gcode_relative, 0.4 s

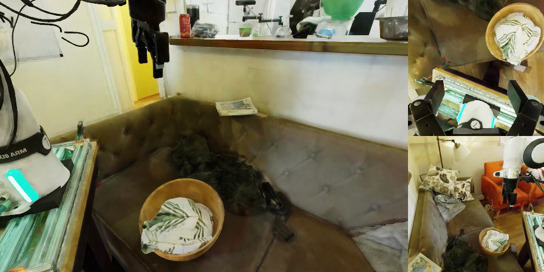R 317 35 593, -8 25 -97, 26 -93 -26, 83. Camera 272 -497 687, 28 83 -49, 94 -34 -3

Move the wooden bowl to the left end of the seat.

G91 G1 X11.6 Y20.1 Z-111.0 A-7.4 B1.2 C-6.0 S82.5
